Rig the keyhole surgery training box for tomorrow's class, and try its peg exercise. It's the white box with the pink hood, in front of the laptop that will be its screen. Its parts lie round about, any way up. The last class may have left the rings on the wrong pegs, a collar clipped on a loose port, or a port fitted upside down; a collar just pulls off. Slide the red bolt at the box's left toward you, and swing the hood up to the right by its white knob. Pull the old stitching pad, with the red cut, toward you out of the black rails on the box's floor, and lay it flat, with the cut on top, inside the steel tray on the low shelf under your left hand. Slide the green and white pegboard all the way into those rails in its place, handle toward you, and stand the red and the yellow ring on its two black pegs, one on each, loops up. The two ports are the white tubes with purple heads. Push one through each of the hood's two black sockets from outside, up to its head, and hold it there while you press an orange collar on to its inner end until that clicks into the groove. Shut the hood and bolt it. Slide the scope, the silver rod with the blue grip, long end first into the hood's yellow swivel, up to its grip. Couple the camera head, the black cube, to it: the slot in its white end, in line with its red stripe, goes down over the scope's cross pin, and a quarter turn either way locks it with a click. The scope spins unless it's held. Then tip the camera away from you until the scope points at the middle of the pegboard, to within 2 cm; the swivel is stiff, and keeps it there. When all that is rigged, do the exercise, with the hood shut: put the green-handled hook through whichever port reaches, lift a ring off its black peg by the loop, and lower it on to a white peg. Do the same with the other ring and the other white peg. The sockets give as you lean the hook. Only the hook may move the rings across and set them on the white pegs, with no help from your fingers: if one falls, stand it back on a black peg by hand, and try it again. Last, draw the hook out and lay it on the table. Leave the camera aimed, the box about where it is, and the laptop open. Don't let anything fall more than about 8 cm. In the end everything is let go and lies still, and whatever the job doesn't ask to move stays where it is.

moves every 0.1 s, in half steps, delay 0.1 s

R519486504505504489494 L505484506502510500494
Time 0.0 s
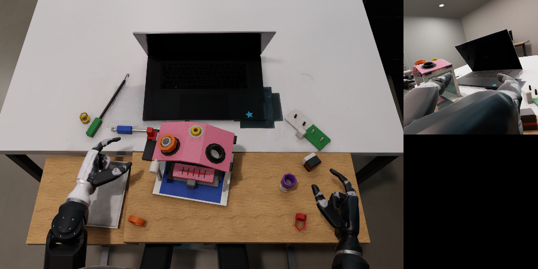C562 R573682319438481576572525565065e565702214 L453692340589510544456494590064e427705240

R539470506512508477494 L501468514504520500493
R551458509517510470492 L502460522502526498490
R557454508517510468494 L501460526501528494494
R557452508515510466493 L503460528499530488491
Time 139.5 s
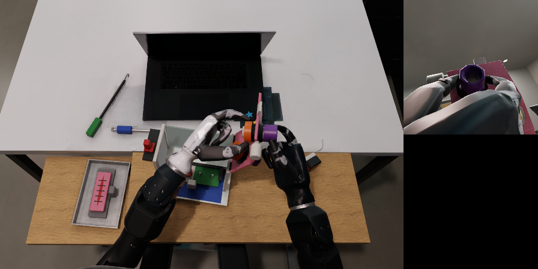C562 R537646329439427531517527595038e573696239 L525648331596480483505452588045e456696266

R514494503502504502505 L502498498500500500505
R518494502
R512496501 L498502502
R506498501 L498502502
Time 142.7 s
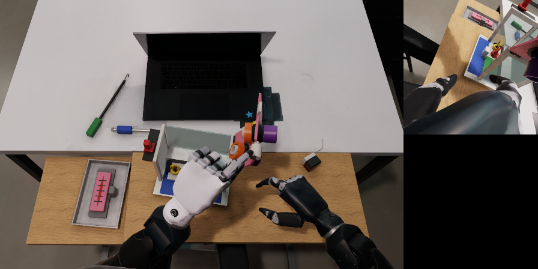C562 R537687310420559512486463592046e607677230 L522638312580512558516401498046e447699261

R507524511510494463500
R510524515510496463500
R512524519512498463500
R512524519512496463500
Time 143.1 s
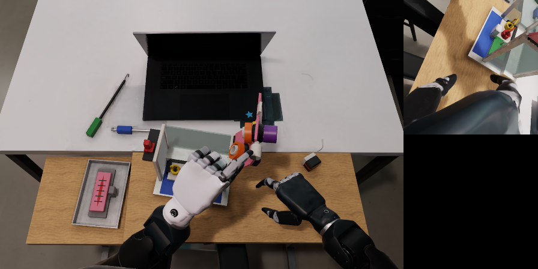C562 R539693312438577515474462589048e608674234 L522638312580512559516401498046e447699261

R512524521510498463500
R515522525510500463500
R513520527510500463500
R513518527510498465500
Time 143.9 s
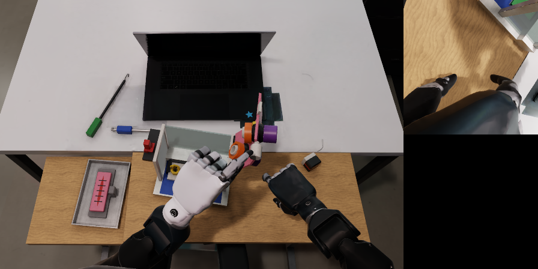C562 R547704321487596526454471584048e608670245 L522638312580512559517401498046e447699261

R506508519506500479500
R506508516504500483500
R512510519506502479500e485510514
R512512517504504478500e481512514
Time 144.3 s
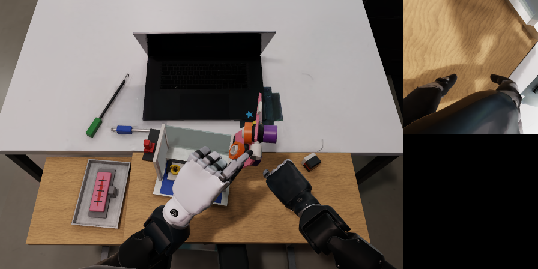C562 R550706325505595531450475583048e606670249 L522638312580512559517401498046e447699261

R501508510501502488500
R501504510503500492500
R505504510503500488500
R509508509503502486500
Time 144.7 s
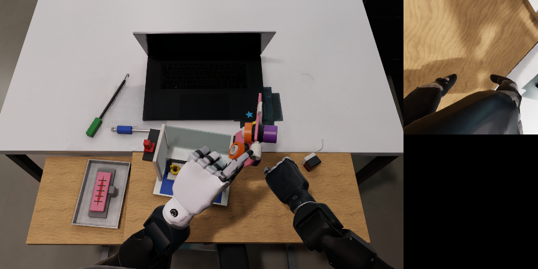C562 R552708327515593533450479584048e603671251 L522638312580512559517401498046e447699261

R505506510503500486500
R505506510503502488500
R503504508503500490500
R500504504
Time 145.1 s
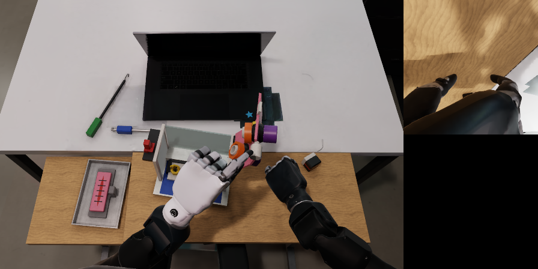C562 R554709329524591534448482584048e602671252 L522638312580512559517401498046e447699261

hold
hold
hold
R511506511502502484500
R524512522505506469500
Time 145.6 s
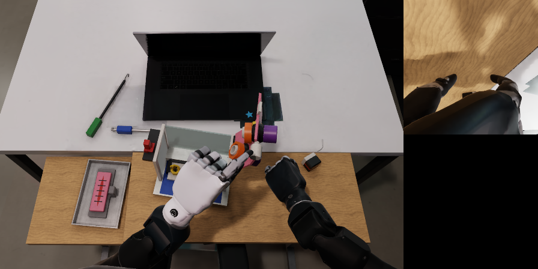C562 R556710330529589535448484584048e601671253 L522638312580512559517401498046e447699261

R527516523505506465500
R522516520503504470500
R515512513502502478500
R513508511502500484500
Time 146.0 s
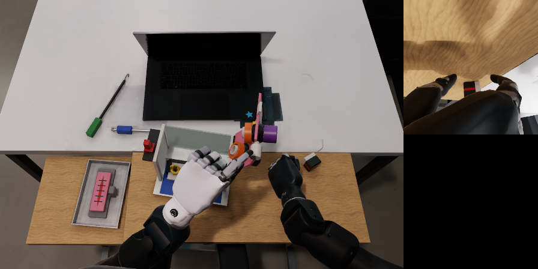C562 R561712333547581536449492586048e599671256 L522638312580512559517401498046e447699261

R513508511501500486500
R515508509499502488500
R511506507501502490500
R511504507501500490500
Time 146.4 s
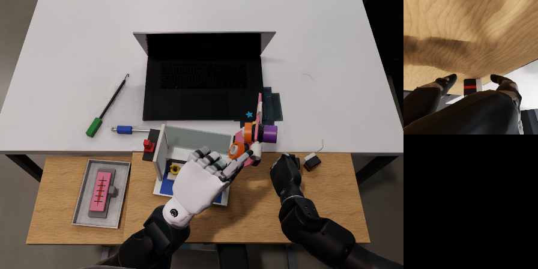C562 R564714335555575536449496586048e598671258 L522638312580512559517401498046e447699261

R511508505499500490500
R513506507501500490500
R507504505501500494500
hold
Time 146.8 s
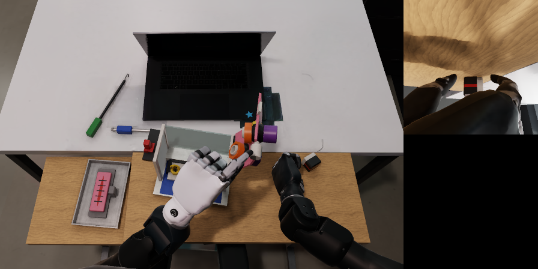C562 R566715336560572536449499586048e597671259 L522638312580512559517401498046e447699261

hold
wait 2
R513496509 L513502509
R528494517 L524504516
R538490522 L530506521
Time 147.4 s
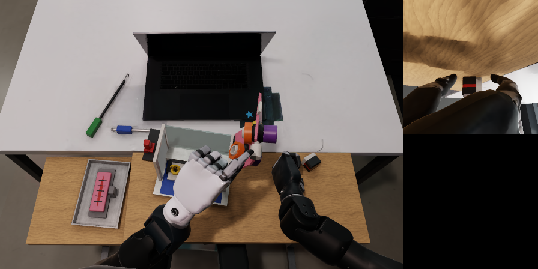C562 R567715337560571537448499585048e597671259 L523638313580513559517402498046e447699262

R544488522 L532502519
R544488522 L521500510
R542490522 L510498501
R529492513500504500460 L504498498502502498460
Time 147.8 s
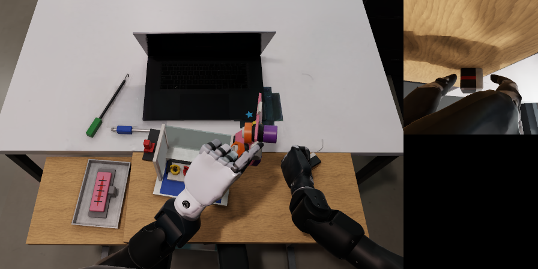C562 R574714341560571537448499585048e600668259 L527639316580513559517402499046e451698264

R515494507500504500460 L504498498502502498460
R504498502498500500471 L504500498500502500486
R502500500498500500471 L502502500500500500486
R502500500500500500471 L502500500500500500486
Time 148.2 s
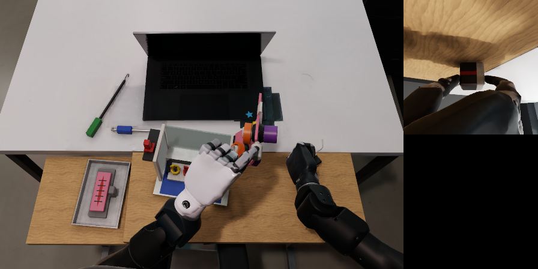C562 R576713343560571537448500586034e601666260 L527638316580512559516401497020e450697264

R502484500 L472498505500500504490
R502470500 L442496508501500508490
R502460500 L427494509503500510490
R500470502 L421504512503500512490
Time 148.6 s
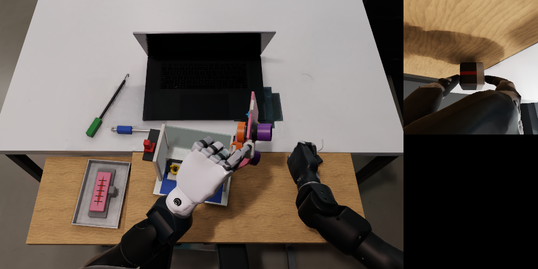C562 R576710342561571536449500586034e601665260 L522638317580514559519402497020e445697265

R502486502 L421512512503500512490
L423516512501498512490
L425522514501496512490
L425530514501498512490
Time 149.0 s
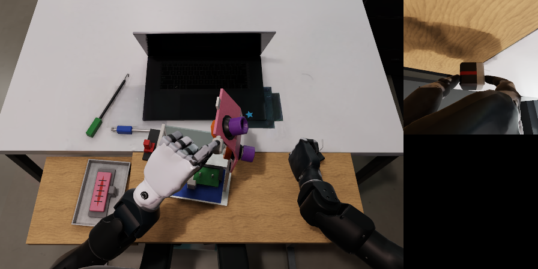C562 R577707343561571537449500586034e602664260 L506639319579518559526404495020e429695265

L429534511501498512490
L433544511501498512490
L435550511501498512490
L439552510501500512490
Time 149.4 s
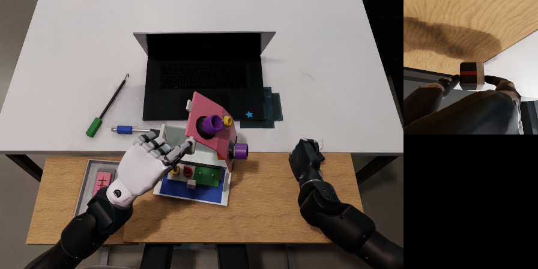C562 R577707342561571536449500586034e602664260 L495644321577521560531405494020e417693263

L445560510499500514490e430476479
L449566509499498514490e432472481
L455568509499498514490
L460574506497500514490
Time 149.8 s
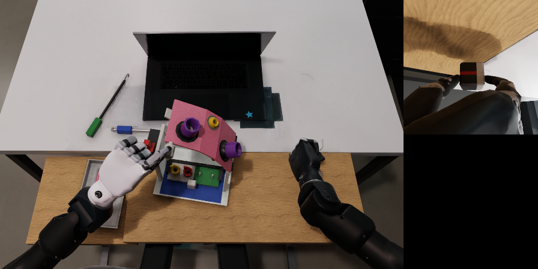C562 R577707342561571536449500586034e602664260 L484653323576525560536407492020e405689259

L464578506499500514490
L474566505499500512490e467480493
L482558504497498510490e470478501
L488556501497500510490
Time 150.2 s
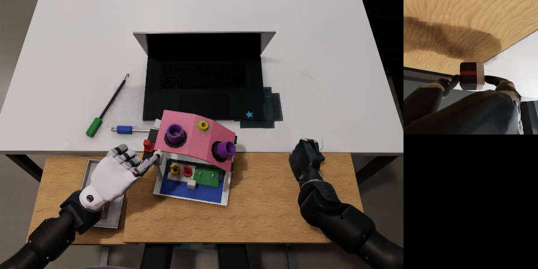C562 R577707342561571536449500586034e602664260 L478665324574529561542410492020e399687256

L494540501499500508490
L496538500499500506490
L498536500e494492505
L500536502e495490509
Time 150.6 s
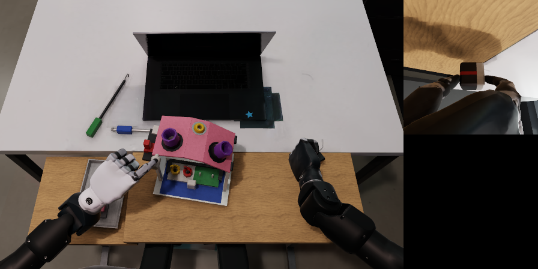C562 R577707342561571536449500586034e602664260 L476671324573531561545411492020e397685255

L502526500
L504518500
L504518500
L504520500
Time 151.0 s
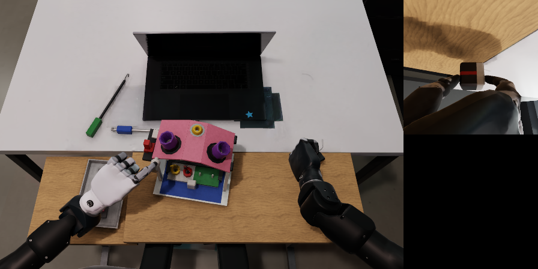C562 R577707342561571536449500586034e602664260 L475676324573532561545411492020e396684256

L504520498
L504520498e497494506
L504520498e497492508
L506514497
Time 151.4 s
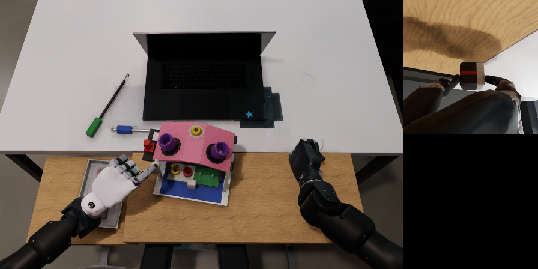C562 R577707342561571536449500586034e602664260 L475679324573531561545411492020e396685256

L504510498
L504510498
L504510498
L504510498
L504510498
L504510500
L504508498
L504510498
L504510498
L504508500
L504508500
L504508498
L504508498498500504523
L504508500498500504523
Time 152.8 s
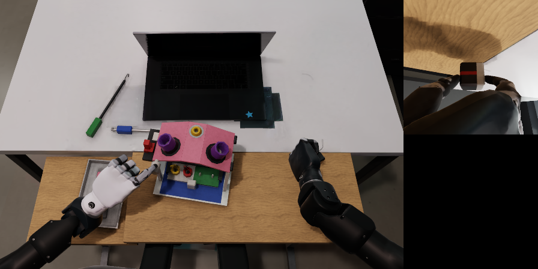C562 R577707342561571536449500586034e602664260 L475679324573531561545411492020e396684257

L504508500498502504516
L498492500502500498505
L496492500
L496494500
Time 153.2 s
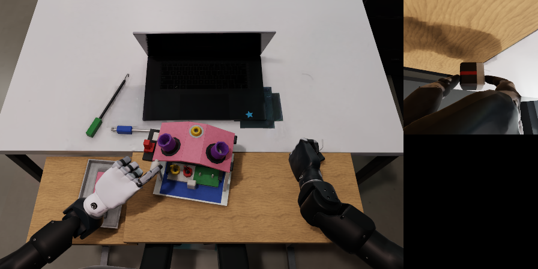C562 R577707342561571536449500586034e602664260 L476681324572535560548412493032e396684257

L498496502
R494496505503510514490 L479488488
R489492507509518525490 L459480474498498498500
R486492505509522531490 L445484492485490495500
R484504500505522532490 L443494516473484491500
R484506498505522534490 L452500527467484489500
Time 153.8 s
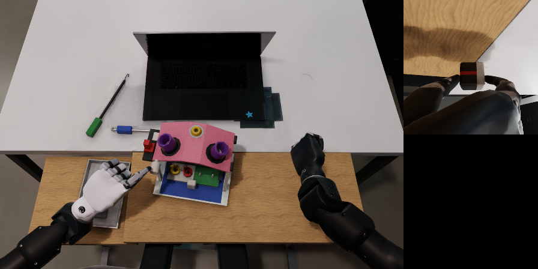C562 R575704345552579534462486591034e601666260 L468678323571537560544410504032e391681253

R486504497507522533490 L461500528467486487500
R487506495507520533490 L469500527468488485500
R487506493505520534490e472548477 L475502529468490485500
R489508493503520534490e465554475 L481504528468492483500
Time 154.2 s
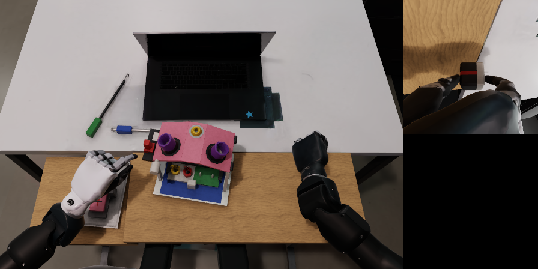C562 R574703345539586532478475594034e598671258 L462679328570543557535410526032e388680251

R487510491504522536490 L483502528468494483500
R487514489503522534490 L489502527468496483500
R489510491505520534490 L493500527468498483500
R489510491503520534490e453550475 L497498526468500481500
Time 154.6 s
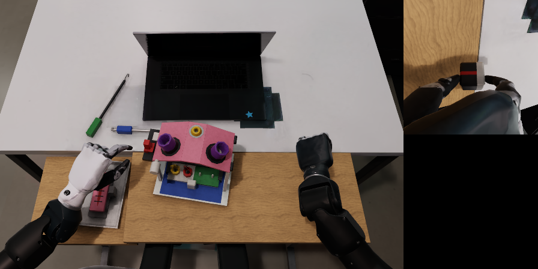C562 R572703345524592532498468595034e592678255 L459681334574547548522416549032e388680251

R493508491503522534490e445554471 L498498524470500481500
R489512487504522538490 L498498524470502481500
R488514485504522536490 L500500522470504481500
R494512484506522536490e447540477 L500498520470504481500
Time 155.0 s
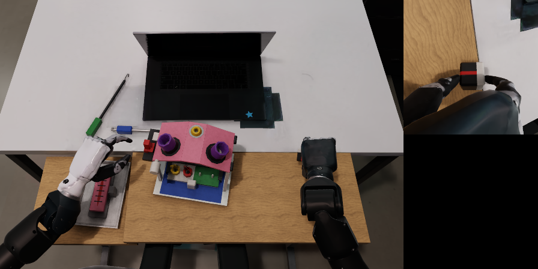C562 R572702344507594533518466592034e585686252 L459681338581547537512427567032e389679254

R495510486504520536490e437542476 L502496518470506479500
R492514485504522536490 L502496516472506479500
R492514485503522534490 L502496516472506479500
R492514483503522534490 L503496512473508477500
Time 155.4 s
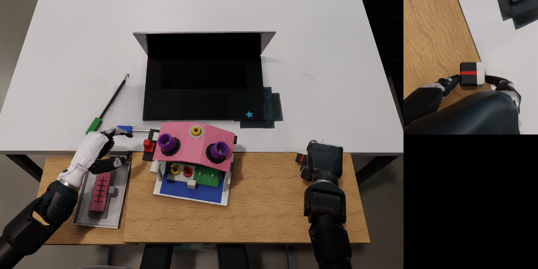C562 R572703342489592538541469586034e574692248 L459682341589540522504444583032e389678257

R496512484503522534490e432528485 L505494510473510477500
R496512482504522536490e422528486 L505496508473510477500
R492514483504522538490 L503492508475512476500
R492516481504522536490 L505492506475512474500
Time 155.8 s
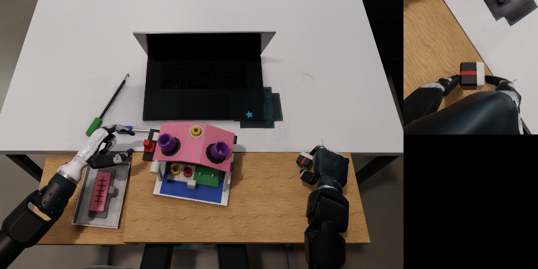C562 R572703340477587544558476578034e565696246 L460682342595529510503459591032e390677259

R498514480503522534490e433514491 L502492504475510474500
R498514480503522534490e425512494 L504492502477512474500
R494516481506524536490 L504492500477512474500e517514504
R496520480505524534490 L504492500477512472500e519516504
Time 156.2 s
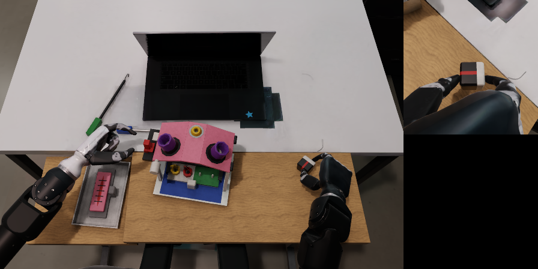C562 R573704337464577552574490566034e553698245 L461680342599510496506477597032e392678261

R502522480505524530490 L504492500479510472500
R500518484502516520490e440498500 L502498500486506483500
R497510490501506510490e444494508 L506496497486508483500
R491506495 L507492493481512476500
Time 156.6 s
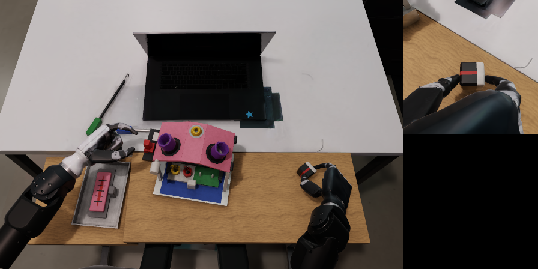C562 R575707334460571558582498558034e546699244 L462679342599495490509487599032e394679262

R490500501 L506496497486508483500
R494500501e475494511 L506496497491506487500
Re473492513 L508492495488506483500
R494500503 L512492495486508481500
